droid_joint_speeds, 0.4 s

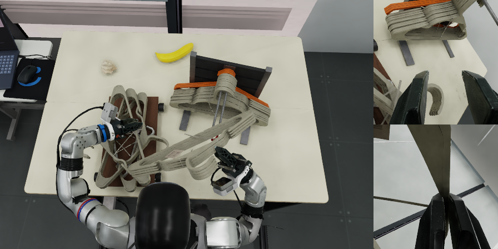R joints -8 -27 -29 -34 -9 -42 23, 207 -124 395, 41 68 61, -37 -48 79, 5. L joints -51 59 -8 12 -88 71 -25, 341 121 246, 46 -81 -37, -53 -58 61, 35. Camera -11 -45 1102, 38 0 -93, 1 -100 0

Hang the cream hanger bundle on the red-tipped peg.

[0.83, 0.18, -0.53, -0.42, 0.15, 0.08, 0.17, 1.00, 0.12, -0.26, 0.04, -0.35, -0.23, -0.29, 1.40, 0.56]
